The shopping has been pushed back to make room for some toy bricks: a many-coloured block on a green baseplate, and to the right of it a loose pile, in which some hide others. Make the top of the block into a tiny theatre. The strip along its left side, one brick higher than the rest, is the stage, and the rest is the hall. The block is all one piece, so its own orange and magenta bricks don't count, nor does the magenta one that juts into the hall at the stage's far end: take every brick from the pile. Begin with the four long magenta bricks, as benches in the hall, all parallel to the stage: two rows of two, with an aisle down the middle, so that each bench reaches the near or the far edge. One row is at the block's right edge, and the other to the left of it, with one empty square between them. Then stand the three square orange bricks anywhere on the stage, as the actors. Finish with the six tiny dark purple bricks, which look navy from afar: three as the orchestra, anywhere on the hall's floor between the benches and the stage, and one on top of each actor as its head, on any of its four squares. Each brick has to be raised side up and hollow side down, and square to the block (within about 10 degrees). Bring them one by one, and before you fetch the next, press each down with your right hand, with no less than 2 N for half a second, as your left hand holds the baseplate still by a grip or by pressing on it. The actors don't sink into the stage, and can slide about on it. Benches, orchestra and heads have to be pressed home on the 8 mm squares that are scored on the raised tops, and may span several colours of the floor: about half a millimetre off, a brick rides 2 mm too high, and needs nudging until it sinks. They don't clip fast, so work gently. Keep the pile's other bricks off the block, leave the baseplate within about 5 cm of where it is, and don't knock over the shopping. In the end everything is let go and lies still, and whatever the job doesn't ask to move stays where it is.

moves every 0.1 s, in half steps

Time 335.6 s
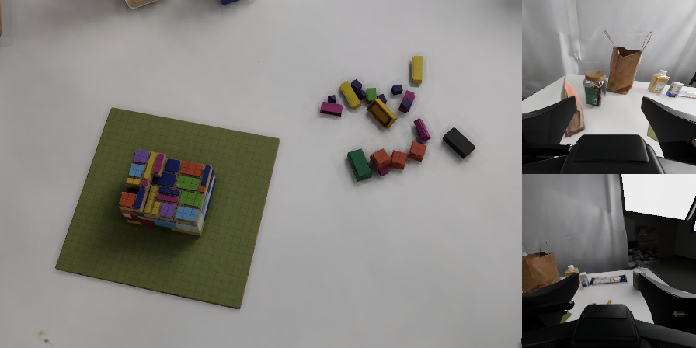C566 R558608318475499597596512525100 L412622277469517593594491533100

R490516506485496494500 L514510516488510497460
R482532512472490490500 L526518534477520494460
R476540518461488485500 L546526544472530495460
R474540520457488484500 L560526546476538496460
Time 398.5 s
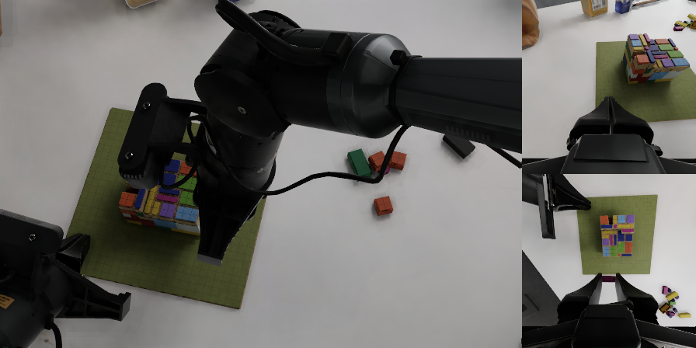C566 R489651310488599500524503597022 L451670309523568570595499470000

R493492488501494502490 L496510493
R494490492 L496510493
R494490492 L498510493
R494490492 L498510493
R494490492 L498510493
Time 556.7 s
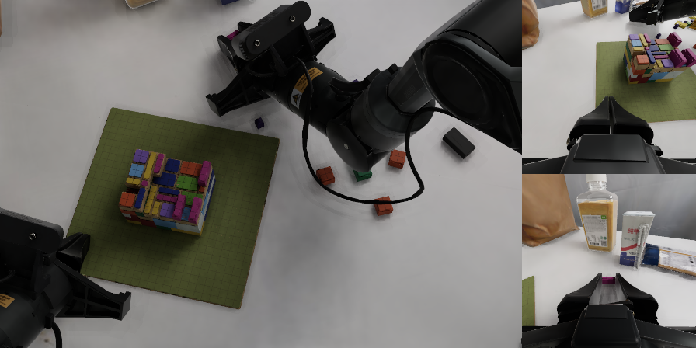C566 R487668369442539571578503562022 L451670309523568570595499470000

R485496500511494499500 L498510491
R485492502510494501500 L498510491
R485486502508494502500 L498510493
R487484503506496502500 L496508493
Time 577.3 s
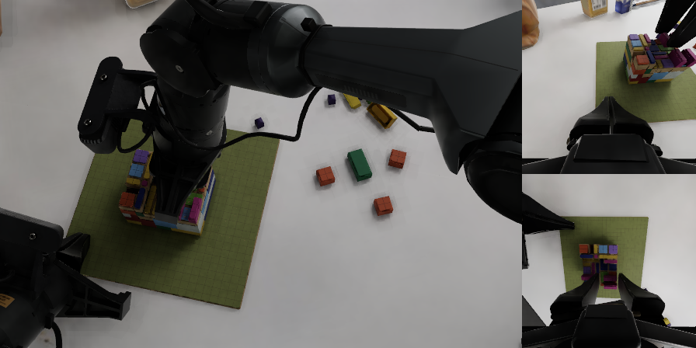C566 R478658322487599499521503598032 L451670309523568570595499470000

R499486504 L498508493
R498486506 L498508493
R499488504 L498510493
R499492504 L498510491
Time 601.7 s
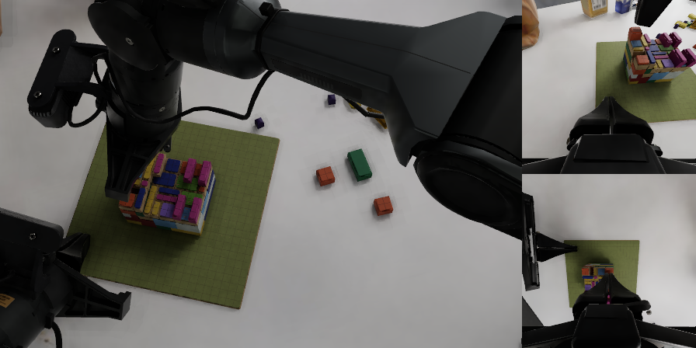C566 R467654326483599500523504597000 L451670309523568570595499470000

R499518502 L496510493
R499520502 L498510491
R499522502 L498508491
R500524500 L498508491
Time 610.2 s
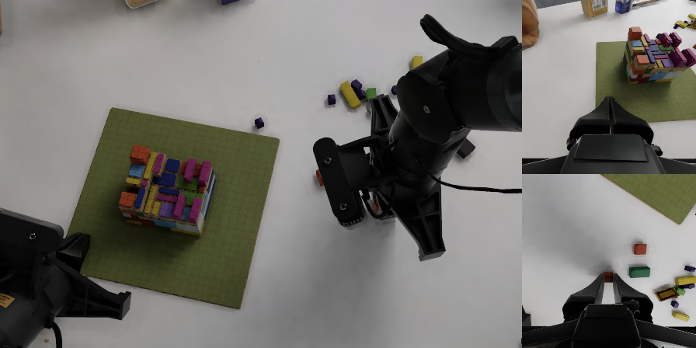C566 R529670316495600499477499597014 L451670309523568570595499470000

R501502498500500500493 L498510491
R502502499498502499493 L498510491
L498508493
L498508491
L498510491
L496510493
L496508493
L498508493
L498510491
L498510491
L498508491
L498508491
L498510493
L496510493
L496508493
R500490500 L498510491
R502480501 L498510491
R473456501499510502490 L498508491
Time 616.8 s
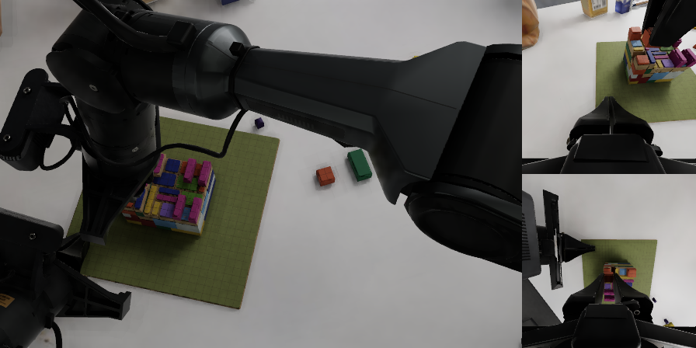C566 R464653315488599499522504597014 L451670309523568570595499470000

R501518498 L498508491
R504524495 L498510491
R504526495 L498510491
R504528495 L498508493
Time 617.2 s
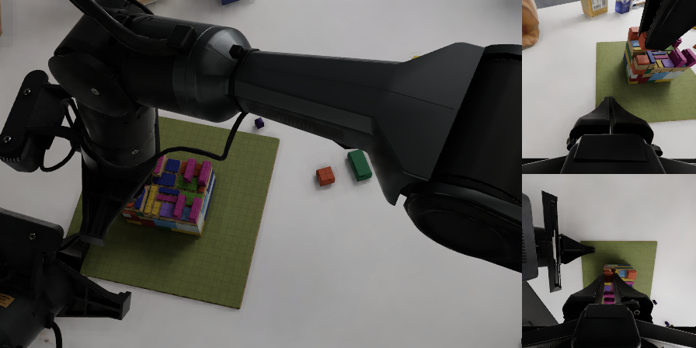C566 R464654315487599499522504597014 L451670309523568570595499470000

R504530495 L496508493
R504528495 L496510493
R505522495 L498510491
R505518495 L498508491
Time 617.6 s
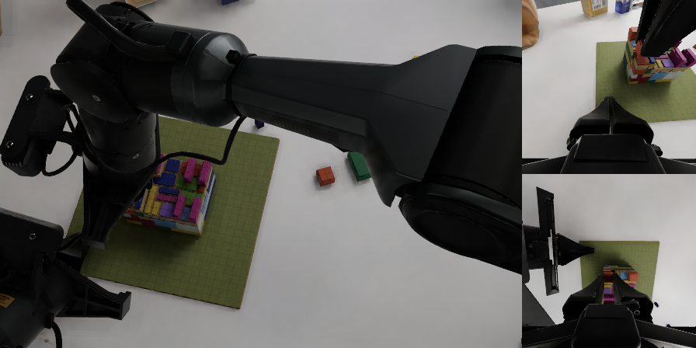C566 R464656315487599499522504597014 L451670309523568570595499470000

R505516495 L498510491
R505516495 L498510491
R505516495 L498508491
R505514495 L498508491
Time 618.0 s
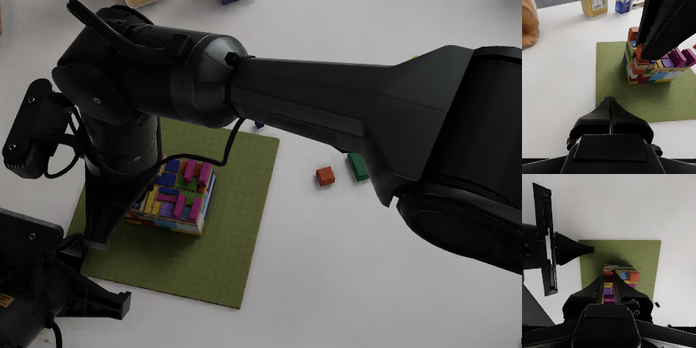C566 R464657315488599499522504597014 L451670309523568570595499470000

R503508497 L496510493
L496510493
L498508493
L498508491
L498510491
L498510493
L498508491
L498508491
L498510493
R501502496 L496510493
R499502496 L496508493
R497502495 L498508493
R495502496 L498510491
R495502495 L498510491
R496502493 L498508491
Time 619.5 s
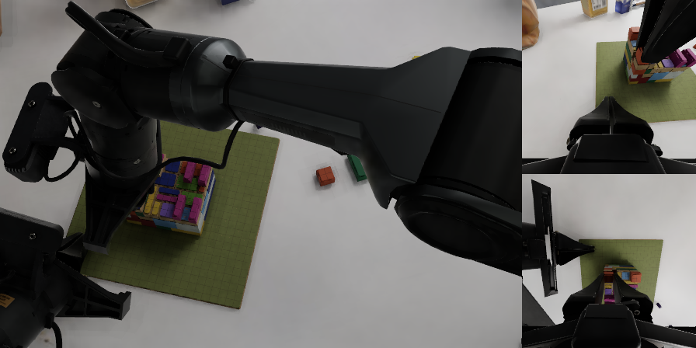C566 R464657315488599499522504597014 L451670309523568570595499470000

R496502493 L498508491
R498500493 L498510493
R495500495 L496510493
R495500495 L496508493
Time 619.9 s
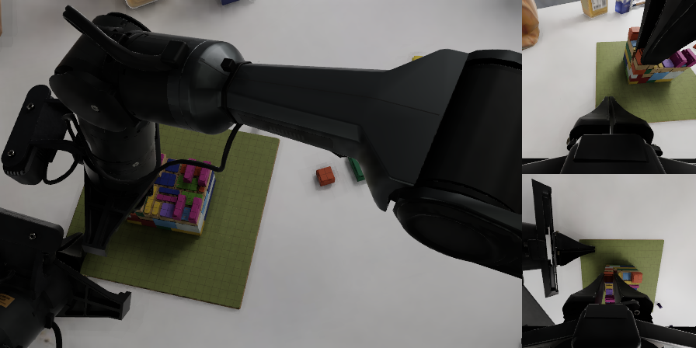C566 R464657314488599499522504597014 L451670309523568570595499470000

R495500495 L498508491
R495500496 L498510491
R495500496 L498510491
R497502495 L498508491
R497500497 L498508491
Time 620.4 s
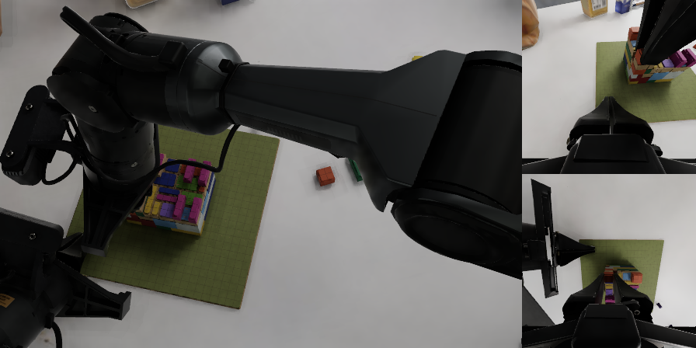C566 R464657314489599499522503597014 L451670309523568570595499470000

R497500497 L498510491
R497500497 L496510493
R497500497 L496510493
R497500497 L498508493
L498508491
L498510491
L498510491
L498510491
R499500502 L498508493
R502498507 L496508493
R502498507 L496510493
R502498507 L498510493
R502498507 L498508491
R502498507 L498508491
R503498505500500500514 L498510491
R503498505500500500514 L498510491
R503498505500500500511 L498508493
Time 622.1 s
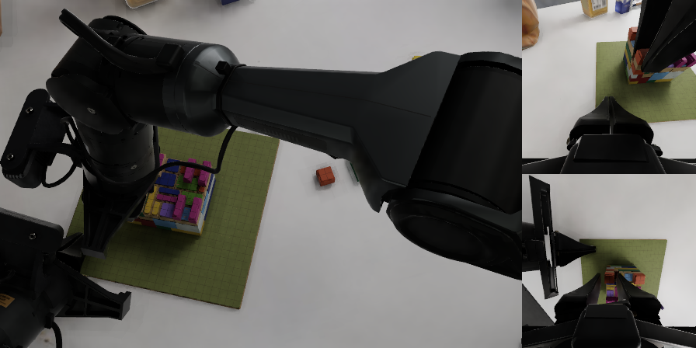C566 R464659314490599498522504597027 L451670309523568570595499470000

R502492509 L496508493
R502490509 L496508493
R502492507 L498510491
R501492504 L498510491
R501486502 L498510491
R501480502 L498508493
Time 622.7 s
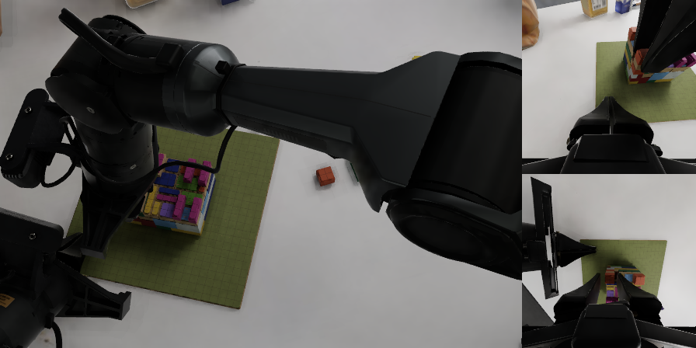C566 R463658314489599498522504597027 L451670309523568570595499470000

R502476501 L498508491
R504476499 L498510493
R506484500 L496510493
R506490500 L496508493
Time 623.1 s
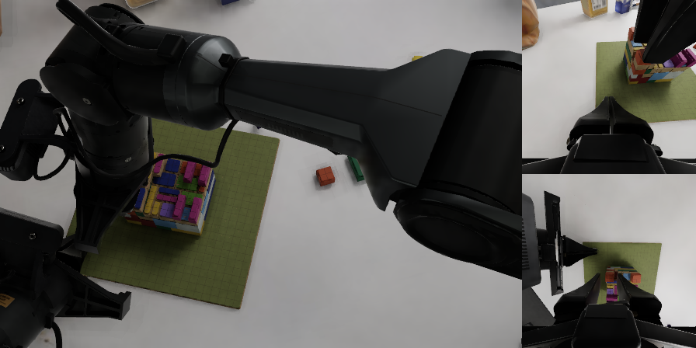C566 R463655314488599499522504598027 L451670309523568570595499470000

R506496500 L498510491
R506498500 L498510491
R504498499 L498508491
R506498500 L498508491
R504498501 L498510491
L498510493
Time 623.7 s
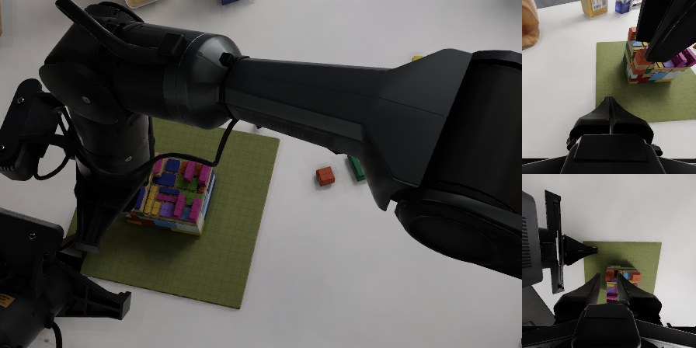C566 R463654314488599499521504598027 L451670309523568570595499470000

L496508493
L496510493
L498510491
L498508491
L498510491
R504500501500500500472 L498510491
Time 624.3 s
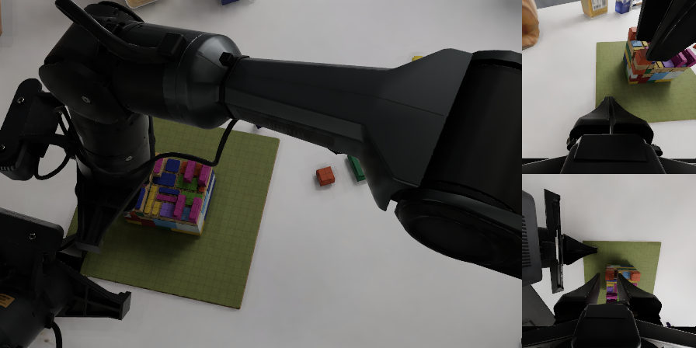C566 R463654314488599499521504598021 L451670309523568570595499470000

R506500502500500500472 L498508491
R508500502500500500486 L498508493
R512502501 L496510493
R512506501 L496510491
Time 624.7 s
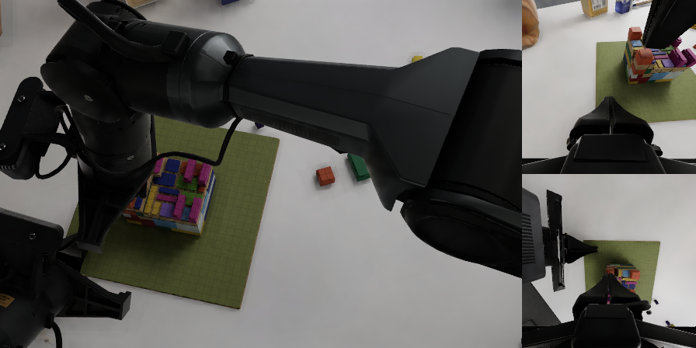C566 R464653314488599499521504598000 L451670309523568570595499470000

R510506503 L498510491
R506512502 L498508491
R506518502 L498508491
R504522499 L496510493
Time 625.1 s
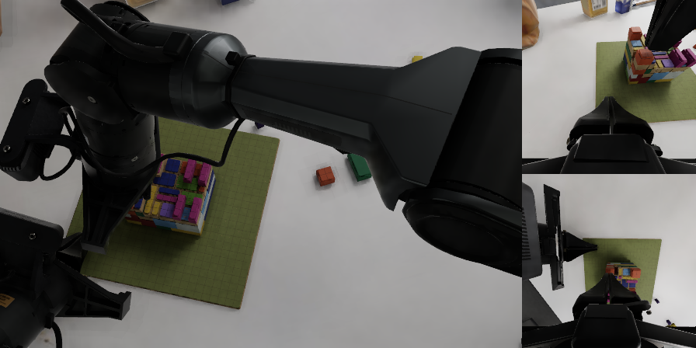C566 R465654314489599498522504598000 L451670309523568570595499470000

R502524501 L496510493
R499524502 L498508491
R499526502 L498508491
R500524500 L498510491
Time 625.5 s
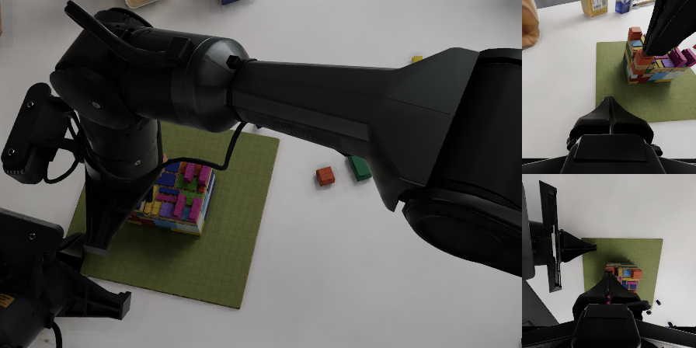C566 R465656314488599499522504598000 L451670309523568570595499470000

R502520501 L498510493
R502518501 L498508491
R502518501 L498508493
R502518501 L496510493
R502518501 L496510493
R502516501 L498508491
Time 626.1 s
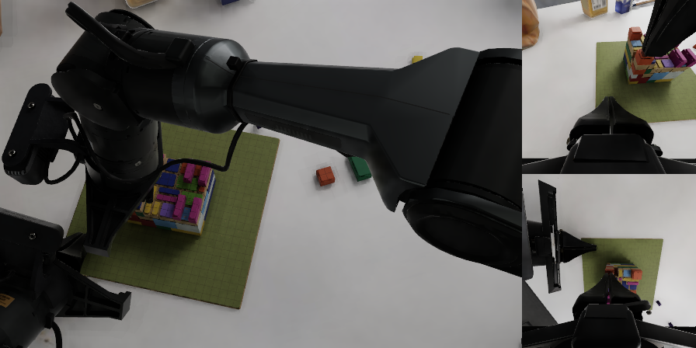C566 R465656314488599499522504598000 L451670309523568570595499470000

R502516501 L498510491
R502514501 L498510491
R502514501 L498508493
R502514501 L498508491
R502514501 L498510491
R502514501 L496510493
R502514501 L496508493
R502514501 L496508493
R502514501 L498510491
R502514501 L498510491
R502514501 L498508491
R504494501 L498508491
R506476502 L498510491
R506460502 L498510491
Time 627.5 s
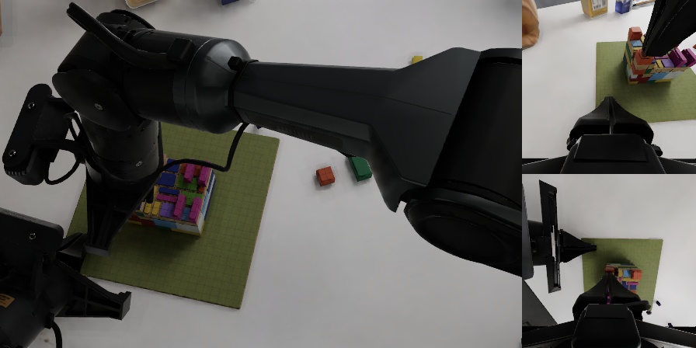C566 R464656314488599499521503598000 L451670309523568570595499470000

R506444502 L498508491
R504450501 L498508493
R502460501 L496510493
R526462505502486501527 L496510493
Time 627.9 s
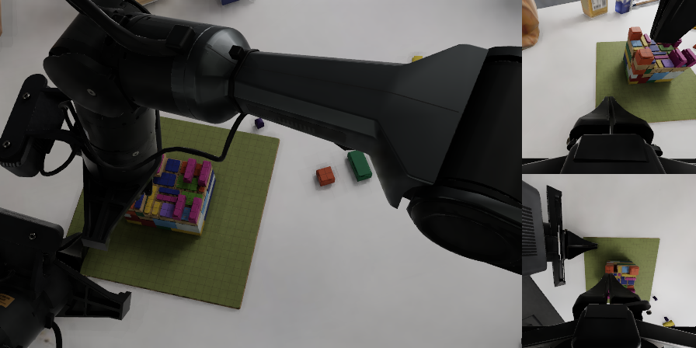C566 R465652314490599498521504598004 L451670309523568570595499470000

R549456511504472501527 L498508491
R572464518504468501518 L498508491
R583478521502472501500 L498510491
R580490520501478502500 L498510491
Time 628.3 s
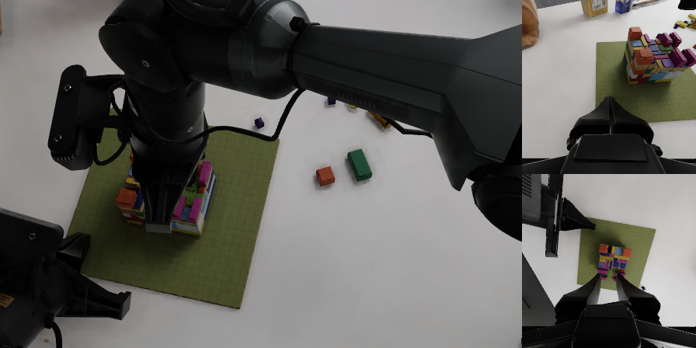C566 R477650317492600498505503600025 L451670309523568570595499470000

R576498517503480505500 L498508491
R574502516503480505500 L498508491
R570502517503482505500 L498510493
R570506517503482505500 L496510493
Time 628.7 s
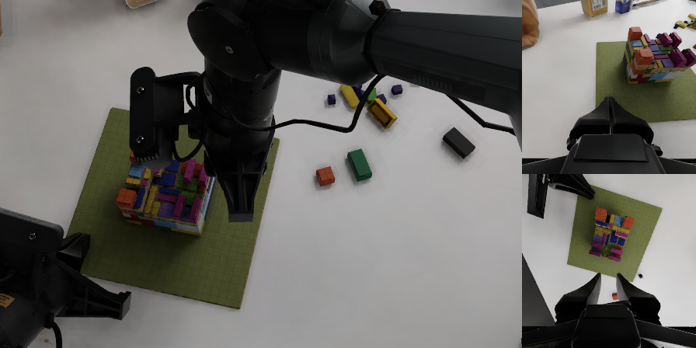C566 R491653320492600497494502600025 L451670309523568570595499470000

R572510518502482507500 L496510491
R568510517502482507500 L498508491
R564514517503482505500 L498510491
R556514515503482505500 L498510491
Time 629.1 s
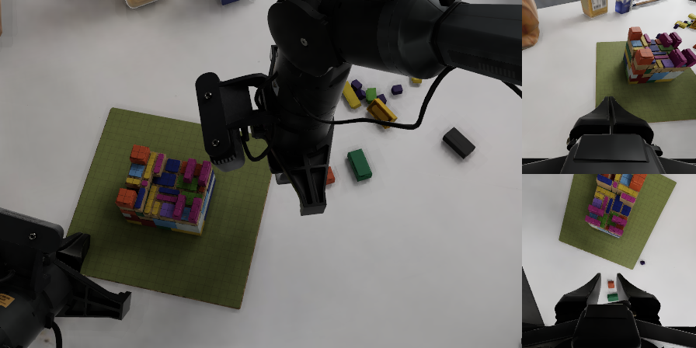C566 R504657322491600497484502599025 L451670309523568570595499470000

R546512513503484505500 L496510493
R536508512503486505500 L496508493
R521498508503492505500 L498508493
R513498506501494504500 L498510491
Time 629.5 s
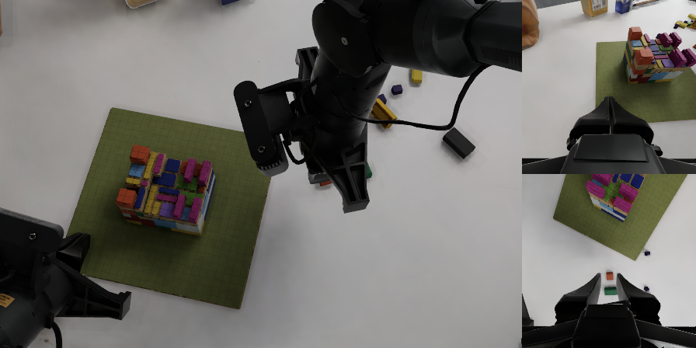C566 R510660324491599497476501597025 L451670309523568570595499470000

R509500505501496504500 L498510491
R507502504501496504500 L498508491
R507504504 L498508491
R507504504501496504500 L498510491
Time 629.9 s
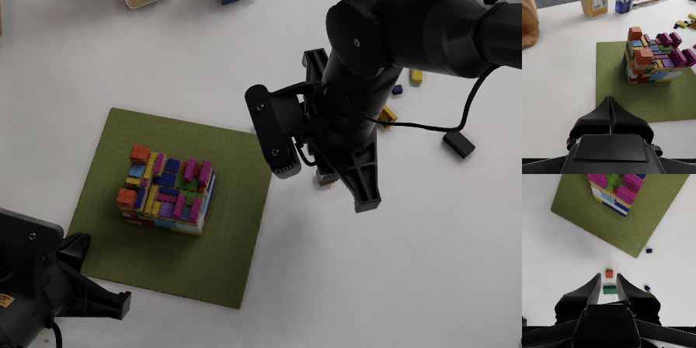C566 R512662324490599497474500596025 L451670309523568570595499470000

R508504502 L498510493
R508506502499496502500 L498508493
R504504501 L496508493
L496510493
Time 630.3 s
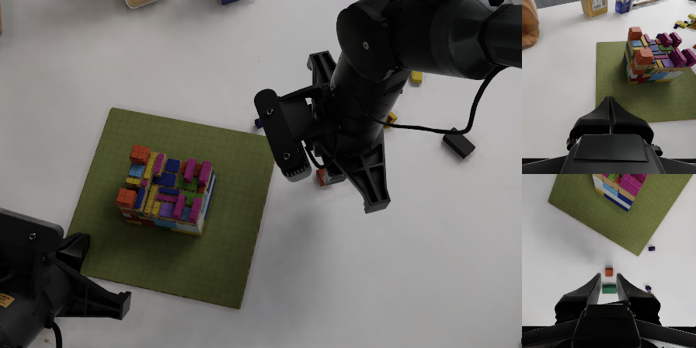C566 R514664325489599498471499596025 L451670309523568570595499470000

R498496499 L498510491
R496494499 L498508491
R496494499 L498508491
R498494499 L498510491
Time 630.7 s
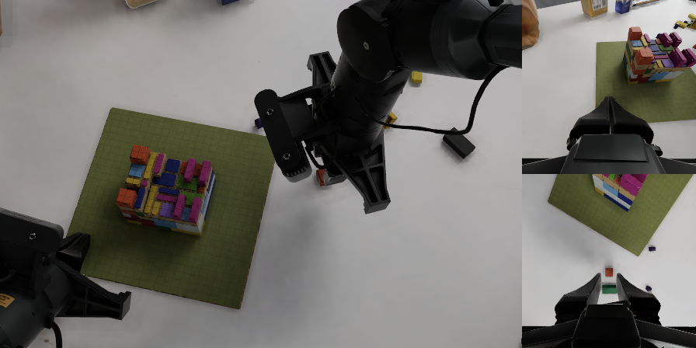C566 R514664325489599497471499596025 L451670309523568570595499470000

R498494499 L498510491
R498494501 L496510493
R498496501 L496508493
R498496501 L498508491
L498510491
L498510491
L498508493
L498510491
R500510500 L496510491
R500518500 L496508493
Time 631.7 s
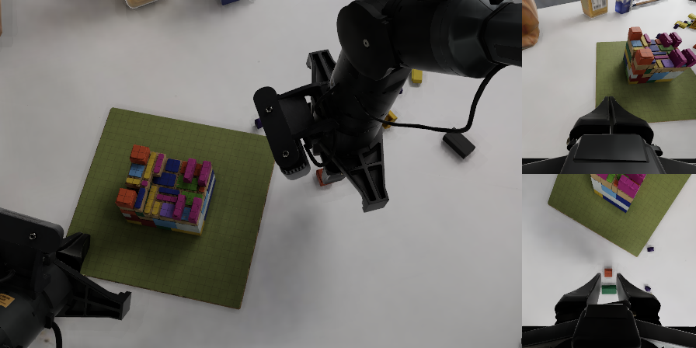C566 R514664325488599497472499596025 L451670309523568570595499470000

R500524500 L496508493
R502526499 L498510491
R503528497 L498510491
R503526497 L498510491
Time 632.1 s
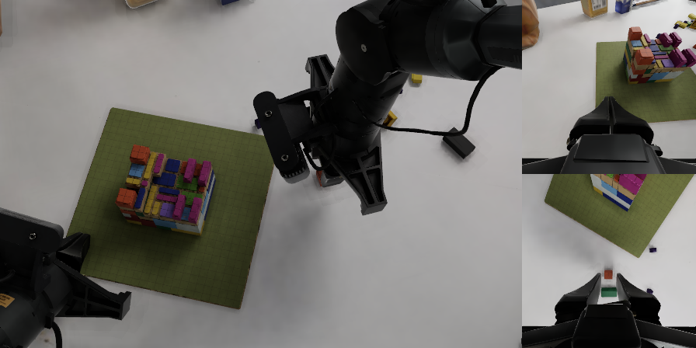C566 R513666325488599497471499596025 L451670309523568570595499470000

R503528497 L498508491
R503528497 L498508491
R502526499 L498510491
R503520497 L496510493
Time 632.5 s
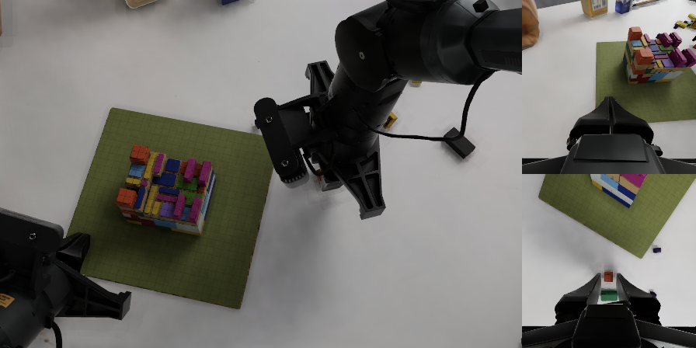C566 R513669325488599497471499596025 L451670309523568570595499470000

R503514497 L496508493
R503512497 L498508491
R503512497 L498510491
R503512497 L498510491
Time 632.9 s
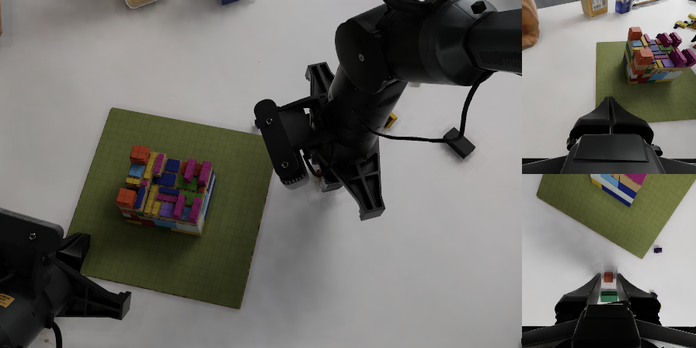C566 R513669325488599497472499596025 L451670309523568570595499470000

R503510497 L498508493
R501506498500498500481 L498508491
R500502500500498500481 L498510491
R500500500500498500491 L496510493
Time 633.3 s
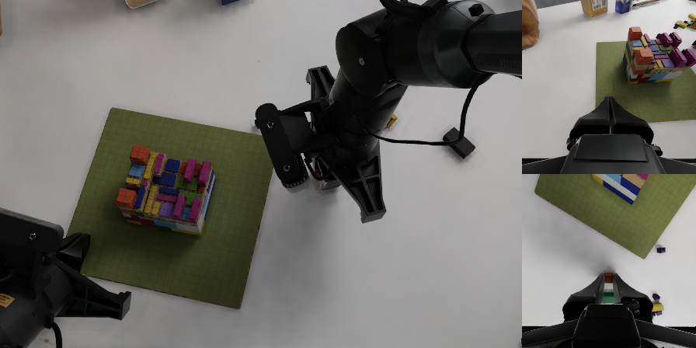C566 R514670325488599497471500596014 L451670309523568570595499470000

R500500500500500500493 L496510493
R500500500500500500493 L498510491
R500500500500500500493 L498508491
L498508491
L496510493
L498510491
L498508491
L498510491
L496510493
L498510493
L498508491
L498508491
L498510491
L498510493
L496508493
L496508493
R500490500 L498510491
R502478499 L498508491
R499474498498516499490 L498510491
R494470498499530498490 L498510493
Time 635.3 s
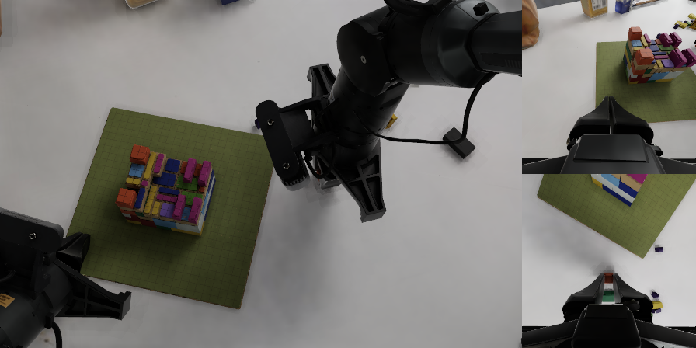C566 R514669325488599497475500597014 L451670309523568570595499470000

R490470499499542498490 L498508491
R485468502499546498490 L498508491
R479468502501546498490 L498510491
R477468502501546498490 L496510493
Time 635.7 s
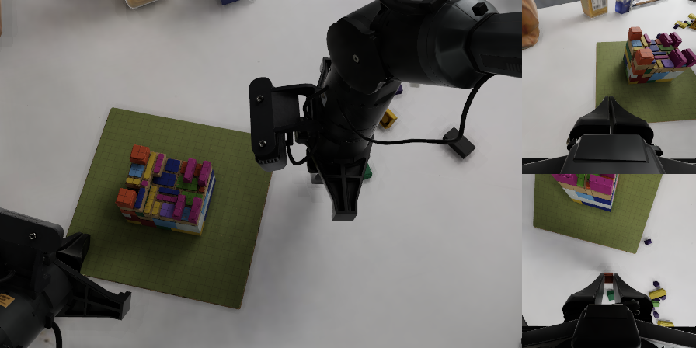C566 R511666324489599499501502600014 L451670309523568570595499470000

R473468501499546498490 L496510493
R469466500498546499490 L498510491
R465466501498546499490 L498508491
R461468500501546498490 L498508491
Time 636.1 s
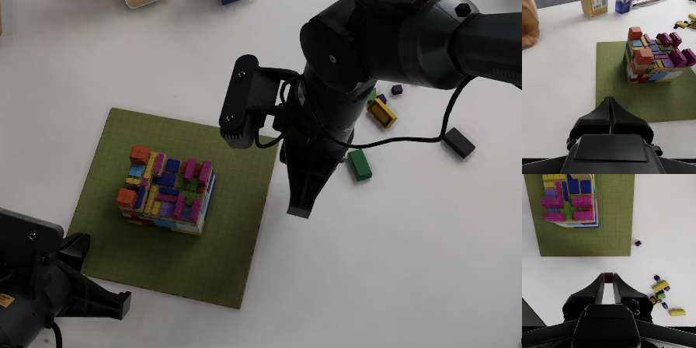C566 R507662324489599500524503597014 L451670309523568570595499470000

R458468501501548498490 L496510493
R459470499499548498490 L498510491
R457472499499548498490 L498508491
R457474499499548498490 L498508491
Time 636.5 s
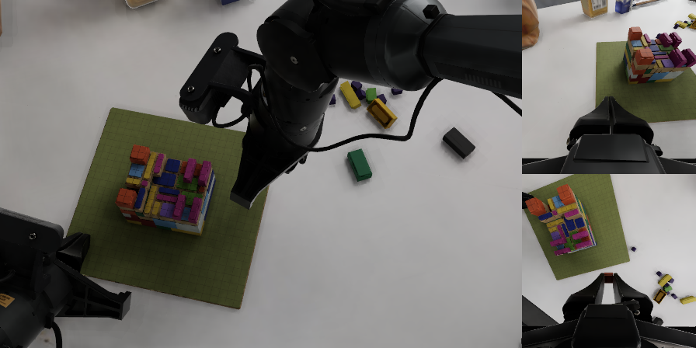C566 R499658324490599502549504587014 L451670309523568570595499470000

R455474498499548498490 L496510493
R452476499498546499490 L496510493
R452476499498546499490 L498508491
R452478499498548499490 L498508491
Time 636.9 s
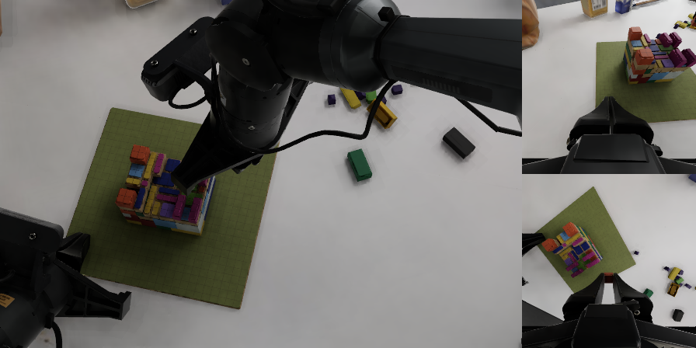C566 R490655324490599503572505569014 L451670309523568570595499470000

R453478497499548498490 L498510491
R453478497501548498490 L496510493
R455480498501548498490 L498508493
R455480498500548500490 L498508491
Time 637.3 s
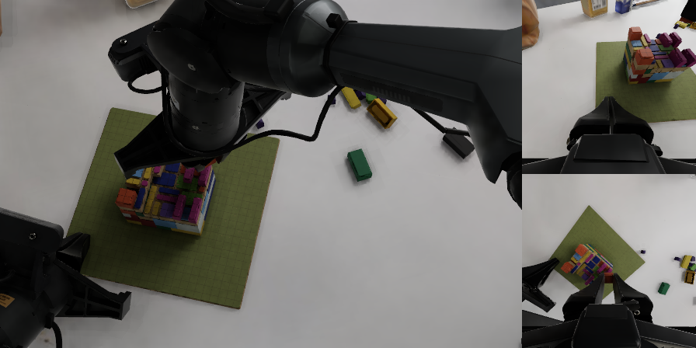C566 R482653323491600504586506550014 L451670309523568570595499470000

R457482499500548500490 L498510491
R459482499500548500490 L498510491
R461486500500548500490 L498508493
R465486501501548498490 L496508493
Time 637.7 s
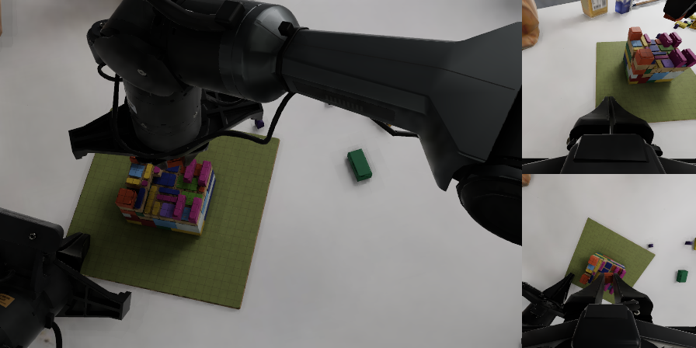C566 R474651323492600505597507522014 L451670309523568570595499470000

R466490501501548498490 L496510491
R471490500502548499490 L498510491
R475494499502548501490 L498508491
R477494500502548501490 L498508491
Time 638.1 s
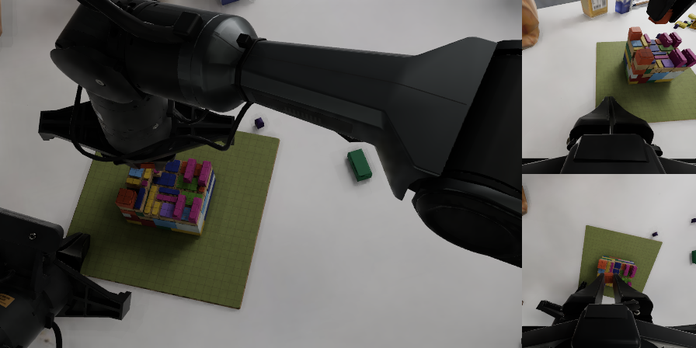C566 R469651322493600507600507499014 L451670309523568570595499470000

R481498503502538501490 L496510493
R487502503502526499490 L496510493
R489504503504518499490 L498508493
R493502504504512499490 L498510491
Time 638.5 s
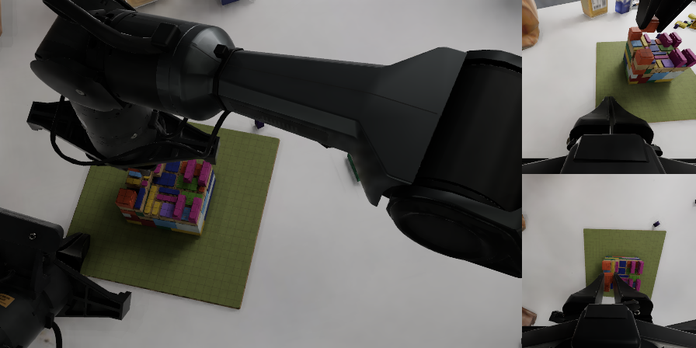C566 R466653322494600508598508480014 L451670309523568570595499470000

R496500501504508499490 L498510491
R496498501 L498508491
R496496499 L498510491
R497498497 L498510491
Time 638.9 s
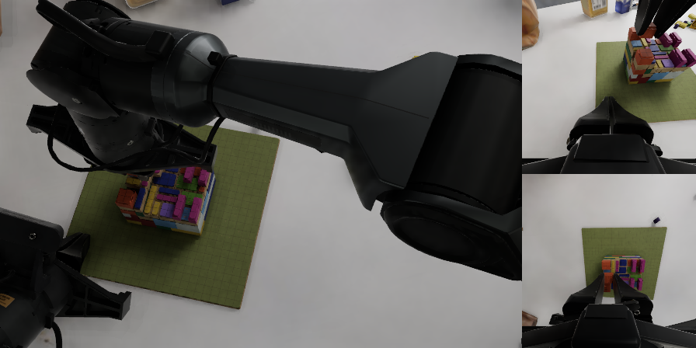C566 R465654321495600508597507478014 L451670309523568570595499470000

R498496499 L496510493
R499496502 L496508493
R501494504 L498508491
R501494504 L498510491
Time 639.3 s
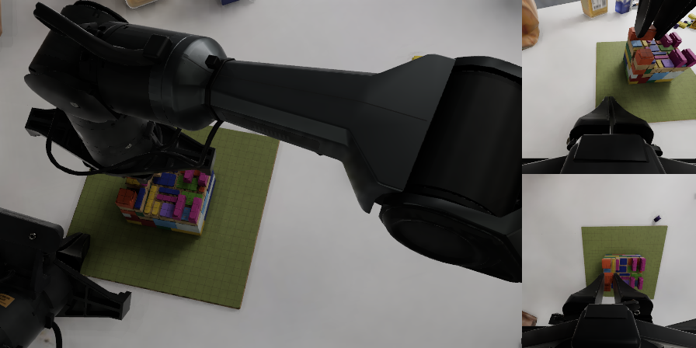C566 R465654321495600508597507478014 L451670309523568570595499470000

R501494504 L498510491
R499494502 L496508493
R499494502 L498510491
R500496500 L498510491
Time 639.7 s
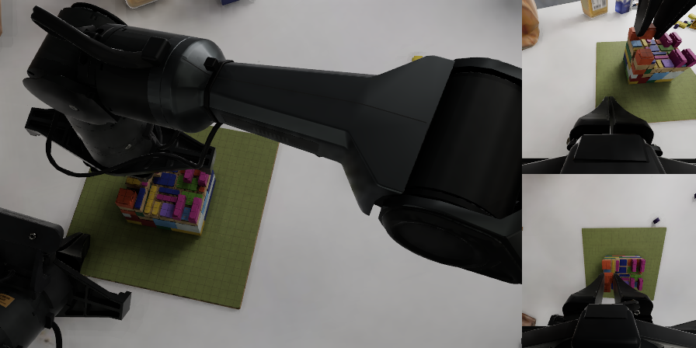C566 R465654321495599509597507478014 L451670309523568570595499470000

R498496501 L498508491
R498496501 L496508493
L496510493
L498510491
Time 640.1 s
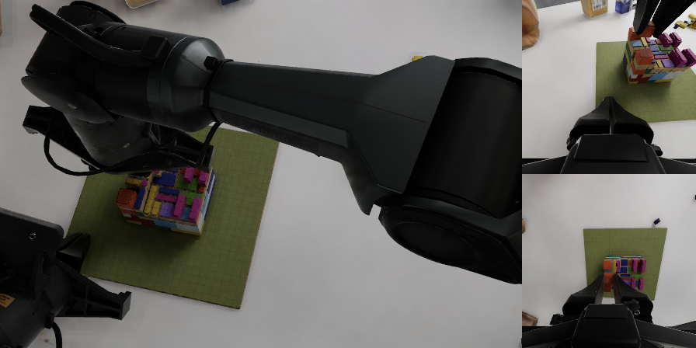C566 R465654322495599510597507478014 L451670309523568570595499470000

L498508491
L498508491
R501506498 L496510493
R499512498 L498510491
R501516498 L498508491
R501520496 L498508491
R501524496 L496510493
R501524496 L496510493
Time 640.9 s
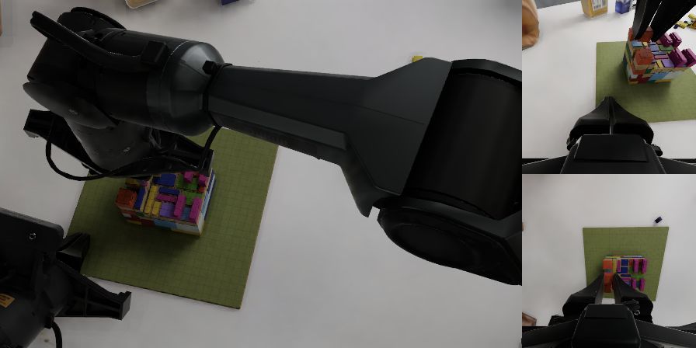C566 R464655321495599510597508478014 L451670309523568570595499470000

R502520499 L498510491
R502516499 L498508491
R502512499 L498508491
R502512499 L498510491
R502510499 L498510491
